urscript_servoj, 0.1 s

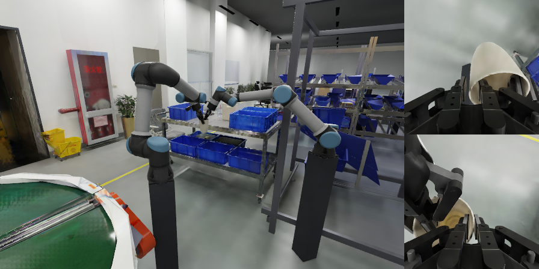R joints -133 -41 50 -126 -82 -16, 501 175 269, 20 42 -88, 91 -42 0, 8. L joints -226 -77 102 -124 -113 -113, 437 209 271, -17 -38 -91, 91 -42 0, 18. Camera -1053 665 646, 91 -27 -30, -29 -96 0
servoj([-2.3257, -0.7099, 0.8751, -2.2009, -1.4261, -0.2869]) # right
rq_move(230) # right
servoj([-3.9380, -1.3426, 1.7824, -2.1721, -1.9734, -1.9657]) # left
rq_move(202) # left

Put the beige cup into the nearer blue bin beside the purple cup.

rq_move(255) # right
servoj([-3.9364, -1.3445, 1.7764, -2.1638, -1.9737, -1.9638]) # left
rq_move(165) # left
